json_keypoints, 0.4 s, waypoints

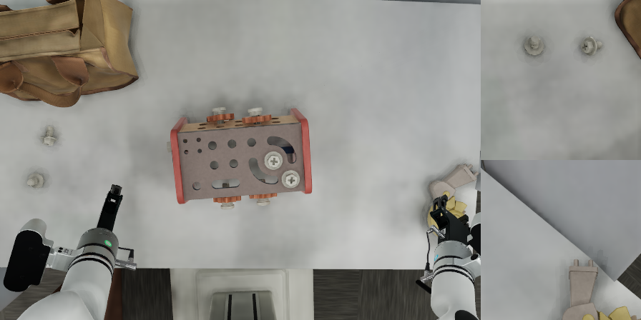R 287 -413 94, 31 -43 -85, -69 -71 11, 50. L 321 240 150, 24 17 -96, 90 -42 15, 40. Camera 489 4 858, -13 0 -99, 0 -100 0
{"right": {"points": [250.1, -361.5, 195.4, 311.3, -388.3, 89.7, 262.7, -438.3, 97.5]}, "left": {"points": [292.7, 219.9, 264.7, 348.4, 227.4, 154.5, 294.4, 252.4, 145.3]}}

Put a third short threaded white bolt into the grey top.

{"right": {"points": [250.1, -361.5, 195.4, 311.5, -388.2, 89.7, 262.5, -438.6, 97.7]}, "left": {"points": [244.6, 297.2, 181.2, 316.2, 333.9, 87.0, 267.5, 371.3, 84.6]}}
